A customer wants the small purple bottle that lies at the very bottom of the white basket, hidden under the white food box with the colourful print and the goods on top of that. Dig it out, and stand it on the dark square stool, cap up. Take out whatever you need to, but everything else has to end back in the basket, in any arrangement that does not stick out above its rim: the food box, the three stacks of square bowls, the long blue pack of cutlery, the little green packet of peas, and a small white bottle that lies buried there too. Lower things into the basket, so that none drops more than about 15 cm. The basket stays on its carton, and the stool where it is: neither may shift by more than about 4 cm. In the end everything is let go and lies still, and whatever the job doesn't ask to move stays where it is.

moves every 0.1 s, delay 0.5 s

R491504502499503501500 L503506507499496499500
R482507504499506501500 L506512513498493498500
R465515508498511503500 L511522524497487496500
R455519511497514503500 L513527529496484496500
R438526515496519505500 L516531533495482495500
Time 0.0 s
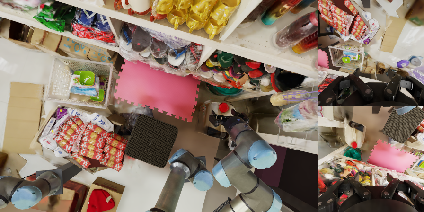C587 R577696250496588546400500491088 L311698224495589546401499490088

R430529517496522505500 L516531532495482495500
R423532518495524506500 L516531533495482495500
R423532518495524506500 L515530533495482495500
R422531519495524506500 L515530534495482495500
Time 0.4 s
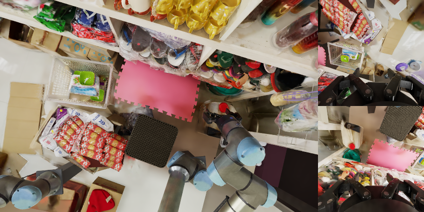C587 R567700253498589545400497503088 L314704231492590542403503476088

R422530519496524506500 L516530533496482495500
R422531519495524505495 L516530533496482495495
R422531518495524505495 L516530533496482495495
R423531518495524506494 L516530533495482495494
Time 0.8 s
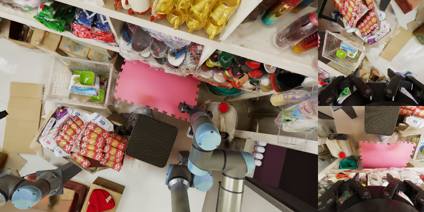C587 R540712258505592538406491532088 L320716243489594534411506454088

R423531518496525506500 L515530533495481495500
R422531518496525506500 L516530533495482495500
R422532518495524505500 L515530533495482495500
R422532518495524506500 L515530533495482495500
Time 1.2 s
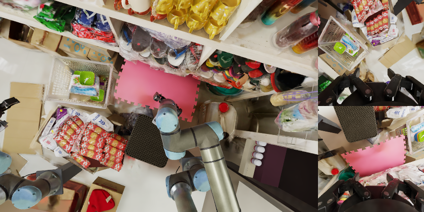C587 R511723265509595530421488560083 L325727255489596526424509435083

R422532518495524506500 L515530533495481495500
R421532518495525506500 L516531533496481495500
R421532518495524506500 L516531533496482495500
R422532518495524506500 L515531533495482495500
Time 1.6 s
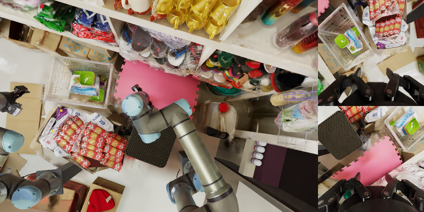C587 R482735271510597522445487582082 L331738268490598517442508419081

R422532517495524506500 L515530534495482495500
R423532517495524505495 L515531533495482495494
R423532517495524505495 L515531532495482495494
R433528515496521505494 L512525526496485496495
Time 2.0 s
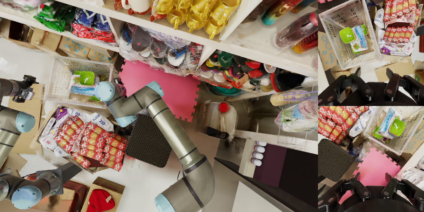C587 R453746277508599512474490596082 L336749280493599510463506407081

R442524513496518504500 L509519520497488497500
R460517509497512503500 L504510510499494499500
R470513507498509502500 L501505505
R486507502499504501500
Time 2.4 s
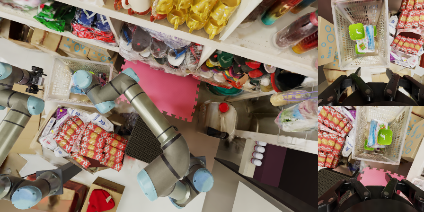C587 R425758283504600505505495600077 L342760292498600502485502401076

R494503500
hold
hold
hold
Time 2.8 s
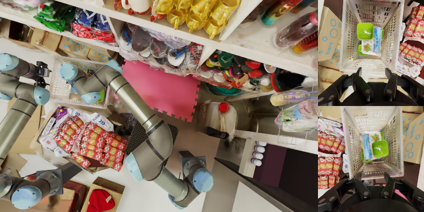C587 R408765287500600500523500597075 L344765297500600500495500400076

hold
R500508502501488504500 L500508501500511503500
R500517503501476507500 L500517501501522506500
R501533505501479505500 L501534501501519505500
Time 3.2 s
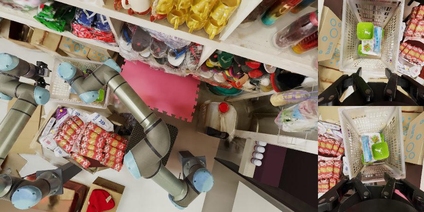C587 R406766287500600500524500597075 L344765297500600500496500400076

R502543506500490502500 L502545501500507502500
R503555508 L502555502
R504560509500498500500 L503558502499498500500
R503562509500498500500 L503561502500497500500
R504562509500497499500 L503561502500497500500
R504561508500497499500 L503559501
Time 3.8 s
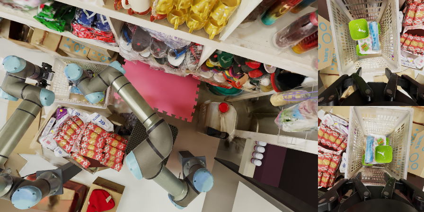C587 R406775288494600500503500600075 L344776298495600501477500403076

R504560508 L502557501500498500500
R501551506500498502500 L504548500499498499500
R498542505499499504500 L506541500499498497500
R494531502499499506500 L509530499498500495500
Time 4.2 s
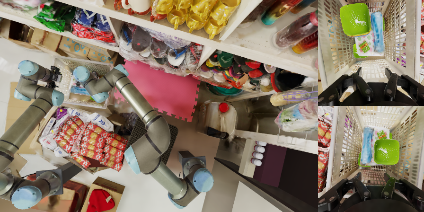C587 R407797292493600500500500600075 L345797299496600501481500402076

R493527501499500506500 L509525499499500493500
R492516500500500507500 L509513498498500493500
R492508501500500507500 L509505499499500492500
R493502501500500504500 L508500499498500493500
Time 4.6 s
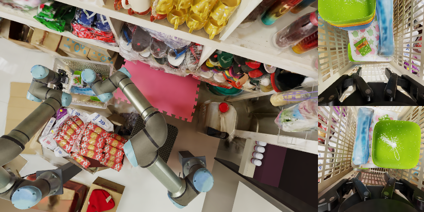C587 R407815294491600500497500600075 L346815299497600500483500401076

R493499502 L507501499499501494500
R496500501 L504501499499501497500
R497501499 L503500499
R498501499 L503500499
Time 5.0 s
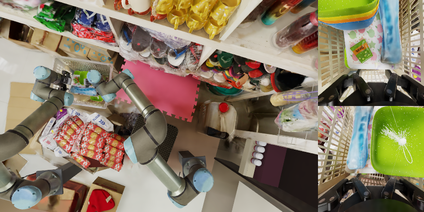C587 R404822294483599499497500600075 L350821299506600499483500401076

R498501499 L503500499
R498501499 L503500499
R498501499 L503500499
R498501499 L503500499
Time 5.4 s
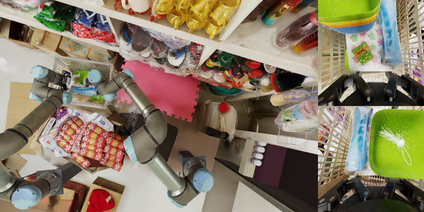C587 R403822295482598499497500600076 L350822299511599498483500401076

R498501499 L503500499
R498501499 L503500499
R498501499 L503500499
R498501499 L503500499
R498501499 L503500499
R498501499 L503500499
R498491499 L503490499
R498482499 L503481499
R498462499 L503462499
R498450499 L503450501
R497439500 L503439501
R497436500 L502436501
R498434499 L504434499
R500434498 L505434498
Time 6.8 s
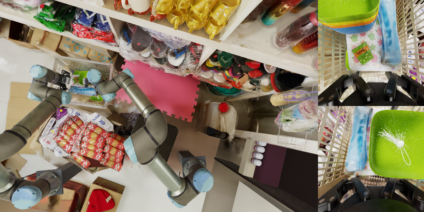C587 R404816295482598499497500600076 L351816299511599497483499401076

R508437491 L514438491
R515440485 L521441485
R530452473 L536452472
R539462465 L544461464
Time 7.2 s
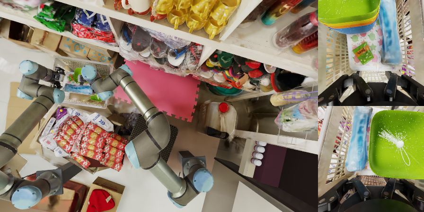C587 R403794295482598499497500600076 L351794299511599497483499401076

R548478457 L553478456
R549486456 L555487455
R551495454 L557496453
R551496454 L557497454
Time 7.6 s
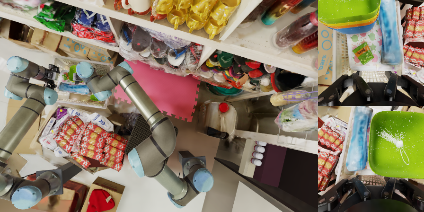C587 R409773290482598499497500600076 L356773294511599498483499401076

R552498454 L558498454
R552498455 L558498455
R553498457 L559497456
R553498457 L559497456
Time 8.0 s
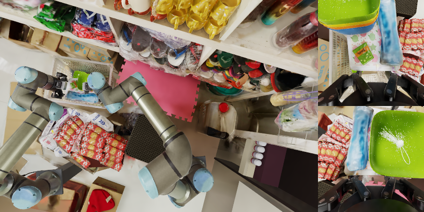C587 R429768274483598499497500600076 L376768278510599497483499401076

R554498458 L560497457
R555498459 L561498458
R556498461 L562498460
R556498462 L563497461
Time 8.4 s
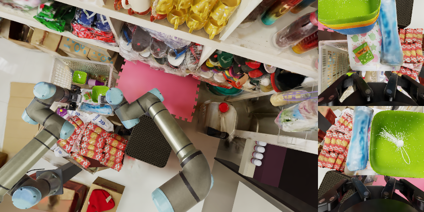C587 R449768258483598499497500600076 L396768262510599497483499401076

R557498463 L563497462
R558499464 L564498463
R558500464 L565500464
R558502464 L565501464
